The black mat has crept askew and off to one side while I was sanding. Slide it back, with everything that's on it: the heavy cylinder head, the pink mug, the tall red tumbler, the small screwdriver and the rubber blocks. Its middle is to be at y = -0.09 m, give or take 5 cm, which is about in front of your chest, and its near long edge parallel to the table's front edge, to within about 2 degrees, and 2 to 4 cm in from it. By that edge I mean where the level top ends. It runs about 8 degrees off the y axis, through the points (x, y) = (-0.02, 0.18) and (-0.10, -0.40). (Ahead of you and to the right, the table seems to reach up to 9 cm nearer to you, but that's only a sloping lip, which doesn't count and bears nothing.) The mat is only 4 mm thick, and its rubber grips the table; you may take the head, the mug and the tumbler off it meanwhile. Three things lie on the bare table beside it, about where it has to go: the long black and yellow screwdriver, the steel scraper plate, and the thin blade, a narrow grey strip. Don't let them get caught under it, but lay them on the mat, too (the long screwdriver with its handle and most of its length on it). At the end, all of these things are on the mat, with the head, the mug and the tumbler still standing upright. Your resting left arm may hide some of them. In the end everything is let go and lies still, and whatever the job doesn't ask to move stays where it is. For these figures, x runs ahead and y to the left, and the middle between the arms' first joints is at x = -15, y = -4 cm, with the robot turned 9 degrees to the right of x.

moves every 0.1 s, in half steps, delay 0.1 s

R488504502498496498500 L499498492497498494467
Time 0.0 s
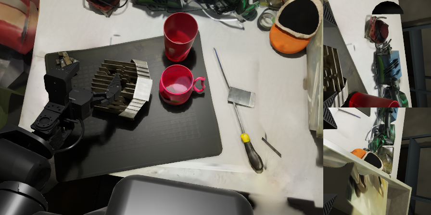C578 R624648290481559578597499524108e605659189 L459683319526556579595499469108e417672196

R478508503495492497500 L497498482494494489467
R451516510490480489489 L490494463488488474460
R427524513485472484489 L488490447482484460460e563492448
R398534518481460481478 L473486433478476451460e540472431
R382540520476454477483 L459490421474470447461
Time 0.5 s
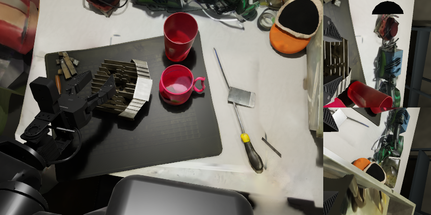C578 R616651292476565572593495536102e607656189 L461681311533557575594477475064e426672190

R382552520474452476475 L456498412469468442474
R386558522474450474482 L459506405466468438487e460354362
R400576520476450475482 L463524403465470443495e462322372
R416588517476452475490 L478530396465474443500
R433610512476456477494e531446558 L486544383467472444500
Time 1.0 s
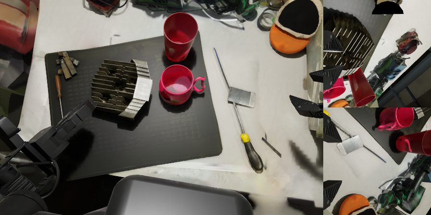C578 R585667298467585540565489576068e621642201 L454678288547552572566425511026e422640160

R450618514479460479500e521456559 L487556375470470450500e491296455
R467618509479466481500 L495574365473470456500e497338480
R477612510483468482500 L501582364476472461500
R483598509486472486500 L507584373478472463500
R483586505486478488500 L505582386481474467500e500478502
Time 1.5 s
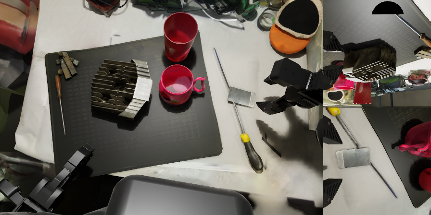C578 R574696301474595515535495594065e624635215 L452692258549545575524411539026e422603150

R487566506490482489500 L507574400484478472500e484494504
R486552504493486493500 L507564412486482476500
R492534503495492495500 L506548432489484479500
R494522501495494497500 L504538449492488485500
R498510502 L503524467495492491500e459506512
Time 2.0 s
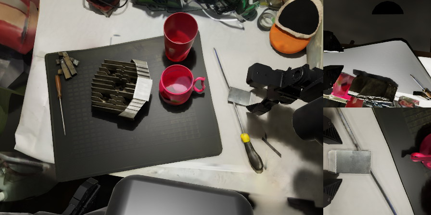C578 R571709302479598505522500598065e621639222 L453707237546544578496414551026e421602151

R500504502 L501516480497494492500e446504517
L506508487
L503504493
hold
hold
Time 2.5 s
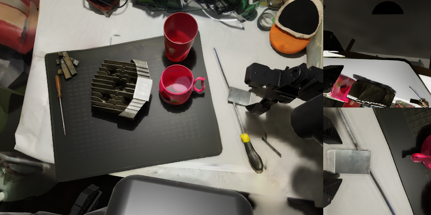C578 R571710302480598504521500598065e620640223 L454710233545543578491415552026e416603152

R498502500
R496504501
R496506501
R498506502
R496506503
R496506503
R494506503
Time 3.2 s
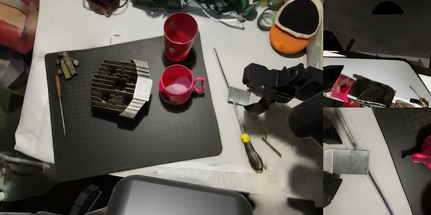C578 R570712302480598504521501598065e619641223 L454710233545543578490415552026e416603152

R496504503
R496504503
R498506502500502500500
R496508503
R496506503
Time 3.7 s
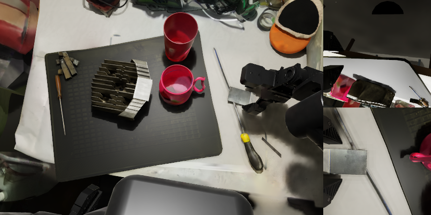C578 R569713303479598504521501598065e619642224 L454710233545543578490415552026e416603152

R498506502
R500506502
R500508500
R500510500
R500508500
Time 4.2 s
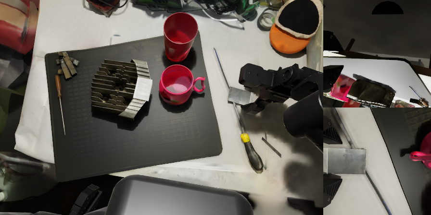C578 R569714303479598504521501598065e618642224 L454710233545543578490415552026e416603152

R500506500
R500506500
R500508500
R500508498
R500506498
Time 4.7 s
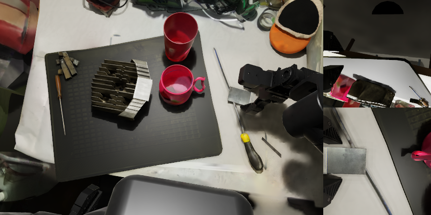C578 R569716303479598504522501598065e618643224 L454710233545543578490415552026e416603152

R500506500
R502506500
R500508500
R500506500
R502508498
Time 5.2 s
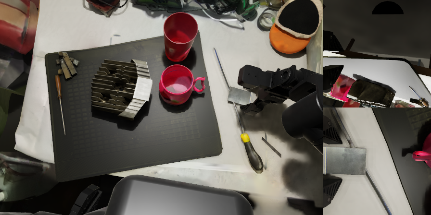C578 R569716303479598504521500598065e618643224 L454710233545543578490415552026e416603152

R500500500
hold
hold
hold
R500500500
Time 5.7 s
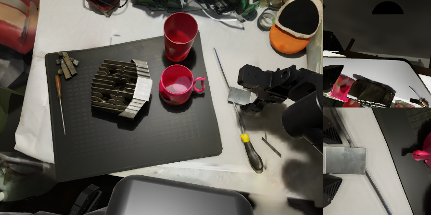C578 R569716303479598504521500598065e618643224 L454710233545543578490415552026e416603152

R500498500
R500496500500500500480
R500496500502500500480
R500498500500500500484
R499500496500500500493
R499486496500500500494
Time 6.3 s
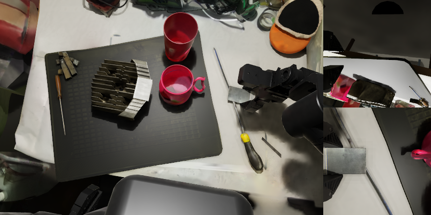C578 R569716304480598505522500598051e618643224 L454710233545543578490415552026e416603152

R499472496500500500494
R500448502500498500504
R501430506
R502450510
R501480508
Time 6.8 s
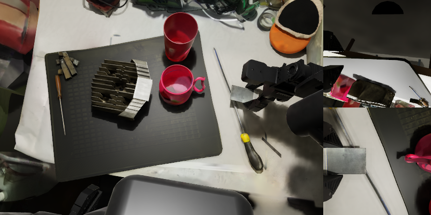C578 R569708302480598503521502598051e619640225 L454710233545543578490415552026e416603152

R500496502
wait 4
R489498492500498500500
R479498483500494500500
R451500459502486498500
R432502440501482496500
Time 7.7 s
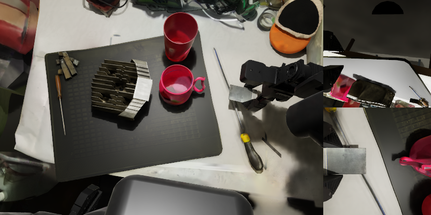C578 R566705301480598504518500598051e619640226 L454710233545543578490415552026e416603152

R406504419497474496500
R396502415499472496500
R389498412499470496500
R389500410499468496500
R391500414499468496500
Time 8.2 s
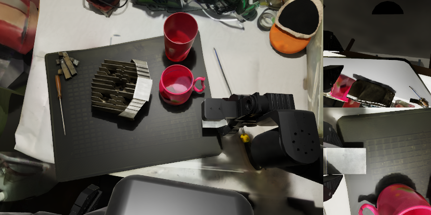C578 R543705281484599500497500600051e614643231 L454710233545543578490415552026e416603152

R393500413499470496500
R410510427501474496500
R428522438499476496500e438502570
R462536465500486498500e468510525
R486542490
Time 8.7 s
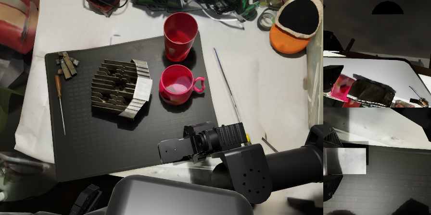C578 R522707264488599497477500597050e602646247 L454710233545543578490415552026e416603152

R501540496
R504532497
R502516500
R500508498
R500502500
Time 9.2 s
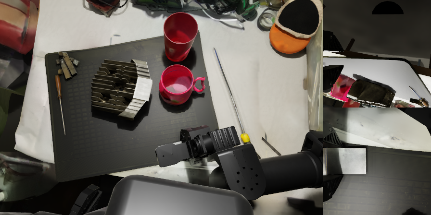C578 R521714263488599497475500597050e601649244 L454710233545543578490415552026e416603152

hold
R497504509
R497504517
R496502515500502500514
R497500507500502500511
R500488500500496500508
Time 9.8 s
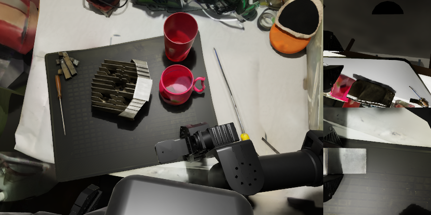C578 R520715265488599497475500597055e601649244 L454710233545543578490415552026e416603152

R502476502502492498500
R517452505506480497500
R528436508510472496500
R542454510513456494500
R548478511517442491500
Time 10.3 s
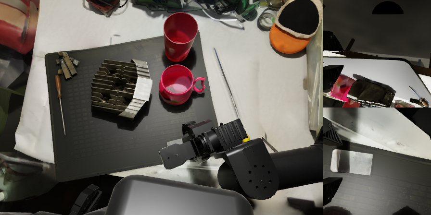C578 R523706266490599498463498593060e605643247 L454710233545543578490415552026e416603152

R564492510517440491495
R571498511517440491495
R577500512517440489494
R577502512517440489500
R577502512519442489495
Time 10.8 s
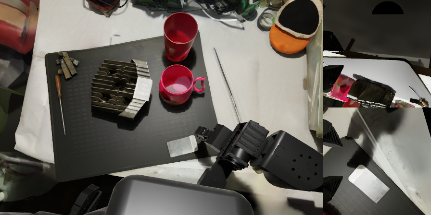C578 R539704267495599510415490551055e624624231 L454710233545543578490415552026e416603152

R579502514519442489500
R577504512517440489495
R577502516517442489500
R571502513517448489500
R565500514515452492500
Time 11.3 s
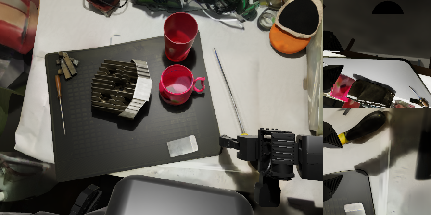C578 R556704269493597523400493496049e631612217 L454710233545543578490415552026e416603152

R550500510511462494500
R542498512511472494500
R527498506507480495500
R517498505504488497500
R507500505
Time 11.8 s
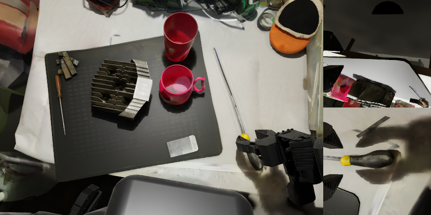C578 R566705270490595528405499468049e632608210 L454710233545543578490415552026e416603152

R507500503
hold
hold
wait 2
R497514507
R493526509
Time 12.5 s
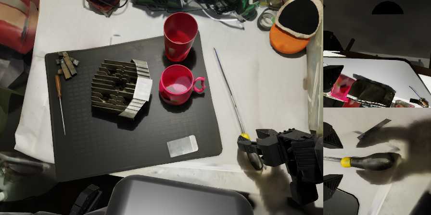C578 R567705271489595529406500466049e632608210 L454710233545543578490415552026e416603152

R492542503
R493550497
R497540492
R497526492
R499514496498500500460
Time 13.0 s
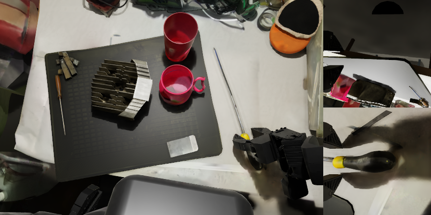C578 R566713273489595530406500466049e632611214 L454710233545543578490415552026e416603152

R499508496498500500460
R499504496500500500461
R499502496500500500478
R499492496502500500478
R500484498504500501478
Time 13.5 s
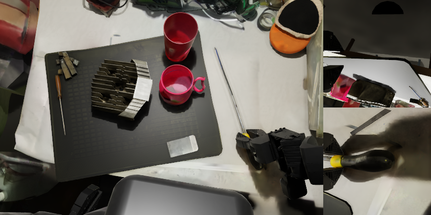C578 R566714273489595530406500466023e632611213 L454710233545543578490415552026e416603152

R498466498513500504490
R496452501519500507490
R493442493530500512490
R495436493541500514490
R495448481532500513490
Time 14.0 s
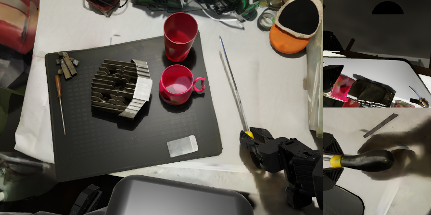C578 R565705273485589544406501466023e632606200 L454710233545543578490415552026e416603152

R494458477526502512490
R496472484518502509490
R496486484509502507490e487470472
R495492495e497480494
R497498492
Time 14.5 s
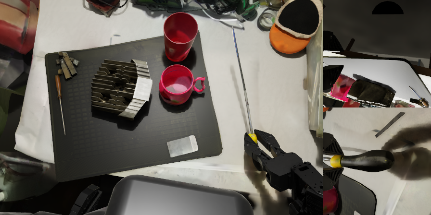C578 R565695271477574563406500466023e628596179 L454710233545543578490415552026e416603152

R498496498
R496496503
R496496503
R496496503
hold
hold
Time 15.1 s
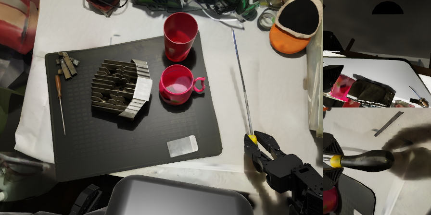C578 R565695270477574563406500466023e628595179 L454710233545543578490415552026e416603152

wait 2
R493500497500494500490
R487500496500488500490
R472498492500474500490
R460494488502464502490
R451492485504456501490
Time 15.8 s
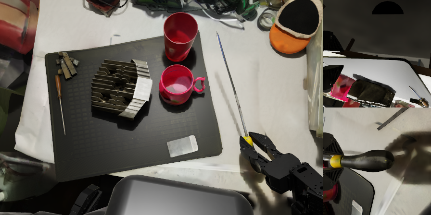C578 R560694269468574559412499453023e628595180 L454710233545543578490415552026e416603152

R445494482502450502490
R441496485502446502490
R444496489504446499490e516514552
R440500493504448501490e516524566
R436502494502448502490
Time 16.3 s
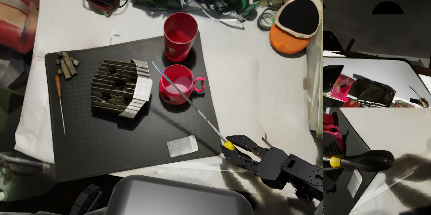C578 R544692264442571540443499418023e630599190 L454710233545543578490415552026e416603152

R423508502498450490490
R410510510499450480490
R390504521501448478490
R385508528501450478490
R390510533503450477490
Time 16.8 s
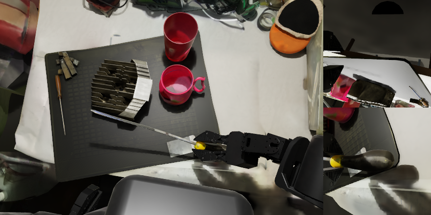C578 R526696264441580512480500402023e630615220 L454710233545543578490415552026e416603152

R395514530500450476490
R409522528500458476490e368516650
R423528528501468478490e372498615
R447542520503480477490
R465552522506490475490
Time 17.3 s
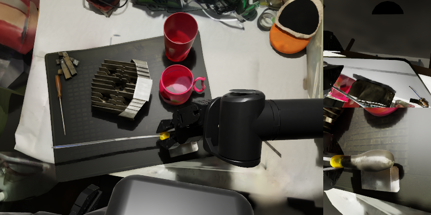C578 R500701271459591491521500402023e599624264 L454710233545543578490415552026e416603152

R482548513503496483490
R491540509501498492490
R503536506501500494490e483494509
R504530499e487492508
R507514503
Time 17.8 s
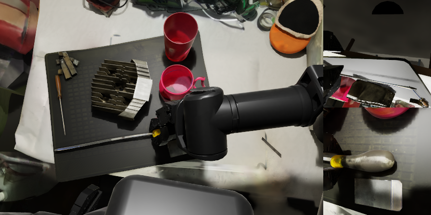C578 R495712273469595492525500403023e585625271 L454710233545543578490415552026e416603152

R507506505
R503502504
R502502502
R504502501
R504502501
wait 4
R500504500
R500506500
R500504500500500500516
R500502500500500500516
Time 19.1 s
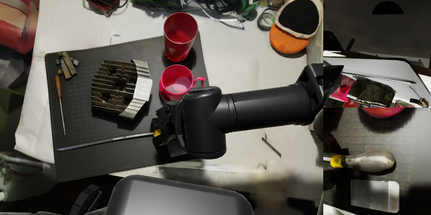C578 R496713273470595493524500403023e585624272 L454710233545543578490415552026e416603152

R500488498500500500514
R502472498500500500506
R517442493500504498500e513458506
R535420492499508496500e525446504
R583440497500530488500
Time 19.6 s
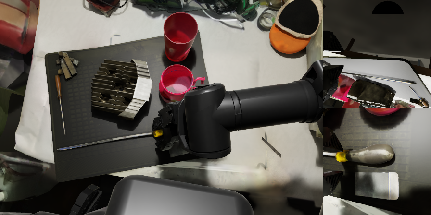C578 R499706271472595491522498402037e587621272 L454710233545543578490415552026e416603152

R624472491497552478500
R638490475490560477493e567486465
R655492482492566473493e585438460
R682492484493574469491e603416444
R694494482492578465494e606416427
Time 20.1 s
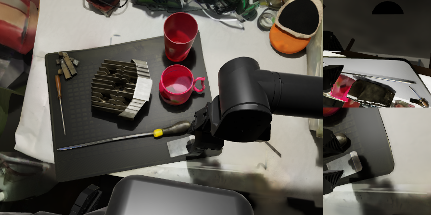C578 R527700267486599496482494402032e600616265 L454710233545543578490415552026e416603152

R685504489493568469494e593442419
R665512491494554475500
R644526500495538483500
R628538506496526488500
R603536508497520492500
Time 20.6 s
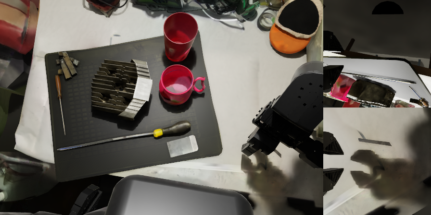C578 R569704265506600493437498422026e620606247 L454710233545543578490415552026e416603152

R578530506497516496500
R549520504500510498500
R533512501500506498500e506486489
R514504500e502482500
R508498501
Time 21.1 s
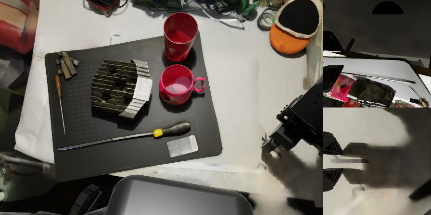C578 R584710267508599491430499429026e624608239 L454710233545543578490415552026e416603152

hold
hold
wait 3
R500504498
R500506498
R502508498
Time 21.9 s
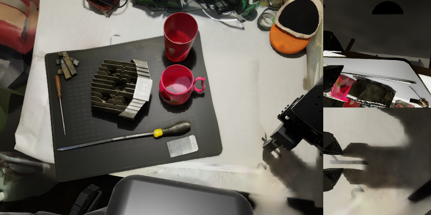C578 R585709267508599491429500429026e624606239 L454710233545543578490415552026e416603152

R501508496
R501508494e502482500
R501508496502500500500e502480500
R504506499
R502506500
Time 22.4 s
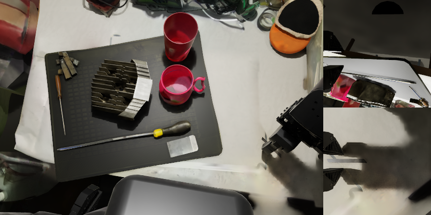C578 R585711266508599492429500429026e624605239 L454710233545543578490415552026e416603152

R502508498500500502500
R502508498
R502506498e498486502
R500506500e497482507
R502506502
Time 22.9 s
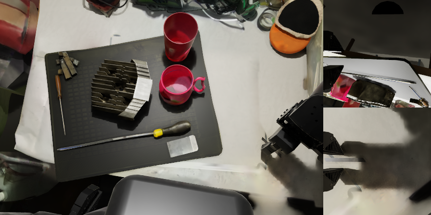C578 R585713265507599492429499430026e625604238 L454710233545543578490415552026e416603152

R500508502
R500506502
R502508500
R502508500
R500508500e495490509
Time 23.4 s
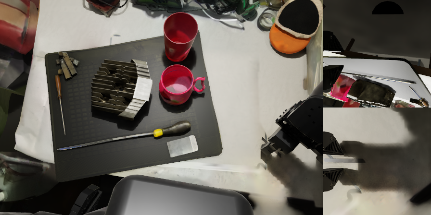C578 R585714265507599492429500429026e624603239 L454710233545543578490415552026e416603152

R500508502e496488511
R500500500
hold
hold
hold
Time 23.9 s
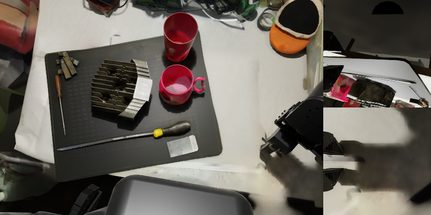C578 R584715265507599492429499429025e624602240 L454710233545543578490415552026e416603152

R500500500498500500481
R500500500498500500481
R500500500500500500486
hold
R500488500
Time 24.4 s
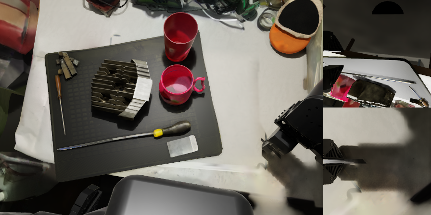C578 R584715265507599492429499429007e624601240 L454710233545543578490415552026e416603152

R500474500
R493450505
R485434508e498458500
R490456512e496468503
R500486510502498500505
